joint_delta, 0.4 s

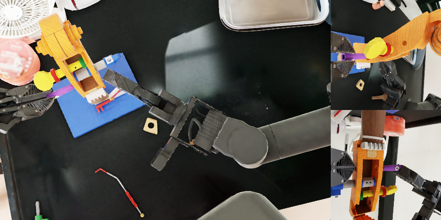R joints -26 -45 82 -118 56 44 -22, 431 9 169, 82 56 13, -16 -1 99, 1. L joints -31 49 -27 -98 23 19 -78, 447 144 179, -4 -86 -51, -100 4 0, 15. Camera 190 1 928, 16 -8 -98, -46 -89 0

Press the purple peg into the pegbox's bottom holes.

R500500500500500500500501 L502499498494502504504485
